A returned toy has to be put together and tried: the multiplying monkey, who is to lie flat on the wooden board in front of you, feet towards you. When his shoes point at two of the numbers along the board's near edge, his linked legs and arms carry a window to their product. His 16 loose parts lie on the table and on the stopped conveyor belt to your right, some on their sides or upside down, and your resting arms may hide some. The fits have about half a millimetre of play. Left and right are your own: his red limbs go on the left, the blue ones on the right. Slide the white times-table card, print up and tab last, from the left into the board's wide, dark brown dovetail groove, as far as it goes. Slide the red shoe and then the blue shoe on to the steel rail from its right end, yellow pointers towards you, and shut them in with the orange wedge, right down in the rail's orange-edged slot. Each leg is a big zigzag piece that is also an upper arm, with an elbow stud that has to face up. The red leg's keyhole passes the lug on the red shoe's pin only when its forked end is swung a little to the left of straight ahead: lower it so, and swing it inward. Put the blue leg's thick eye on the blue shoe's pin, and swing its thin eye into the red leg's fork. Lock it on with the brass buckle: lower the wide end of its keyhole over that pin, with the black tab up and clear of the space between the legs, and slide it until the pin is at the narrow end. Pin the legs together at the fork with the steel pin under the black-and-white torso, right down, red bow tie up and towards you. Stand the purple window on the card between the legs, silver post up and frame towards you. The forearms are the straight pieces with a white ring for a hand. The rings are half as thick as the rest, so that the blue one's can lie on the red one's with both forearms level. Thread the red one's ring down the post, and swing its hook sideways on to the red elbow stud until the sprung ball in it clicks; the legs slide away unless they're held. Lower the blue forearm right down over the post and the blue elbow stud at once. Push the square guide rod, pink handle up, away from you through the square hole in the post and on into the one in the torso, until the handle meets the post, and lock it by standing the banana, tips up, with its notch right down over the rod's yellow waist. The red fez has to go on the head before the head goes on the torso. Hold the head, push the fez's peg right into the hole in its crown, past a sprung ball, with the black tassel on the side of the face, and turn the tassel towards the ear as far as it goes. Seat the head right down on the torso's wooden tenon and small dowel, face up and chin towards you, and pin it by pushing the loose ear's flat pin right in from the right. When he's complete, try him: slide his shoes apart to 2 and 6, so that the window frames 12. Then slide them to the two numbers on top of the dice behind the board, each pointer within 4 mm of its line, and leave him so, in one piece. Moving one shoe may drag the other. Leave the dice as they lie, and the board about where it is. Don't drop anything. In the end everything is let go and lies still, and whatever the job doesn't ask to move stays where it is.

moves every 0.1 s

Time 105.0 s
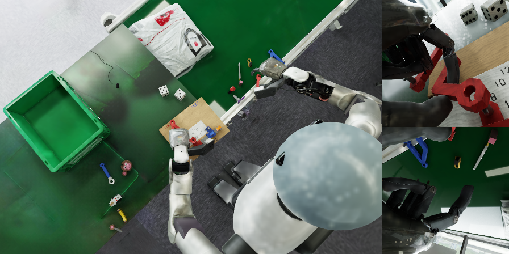C580 R575777352476597502434482573055e663739311 L494794285498600499513499401012e489748197

L501506501
L501503501
hold
hold
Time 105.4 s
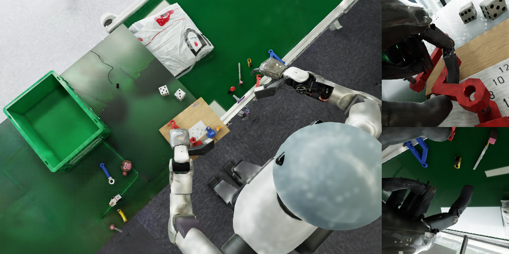C580 R575777352476597502434482573055e663739311 L494795286498600499512499401012e490749197

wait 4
L499502500
L499504500501501500492
L499503500
L498501499
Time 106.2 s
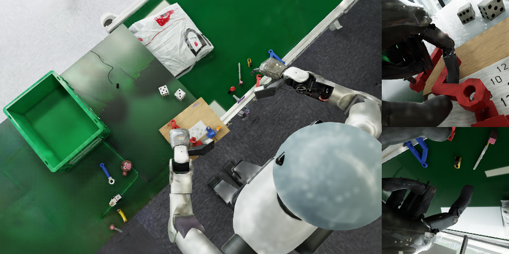C580 R575777352476597502434482573055e663739311 L494796286499600500511500401012e490749197

L498502499
L499505499
L499506499
L500506500
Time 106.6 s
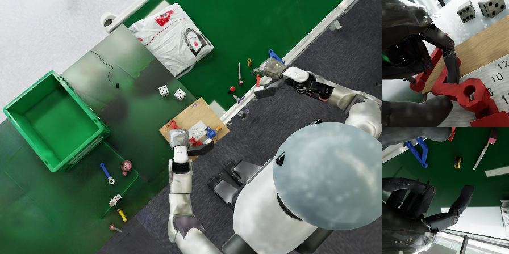C580 R575777352476597502434482573055e663739311 L493797286498600500511500401012e490749197

L501504500
hold
hold
hold
L500503500
